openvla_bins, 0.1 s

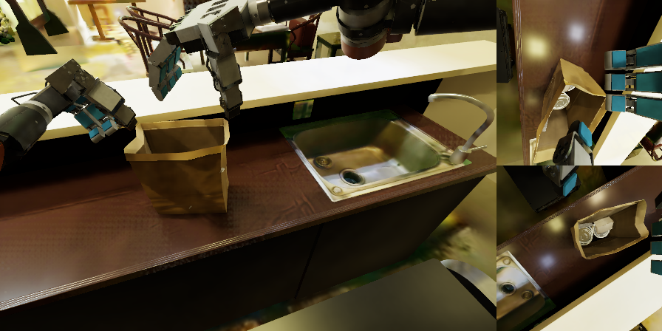R -66 -129 457, 21 67 71, 63 46 -62, 139, tips -102 -34 149, -162 -198 129, -132 -216 127, -104 -235 124. L -268 -90 511, 47 55 69, -71 -22 66, 36, tips -101 65 136, -99 115 135, -71 128 132, -42 139 125. Base. Head -18 42. Camera 583, 0 -74 -67

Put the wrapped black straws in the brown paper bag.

done
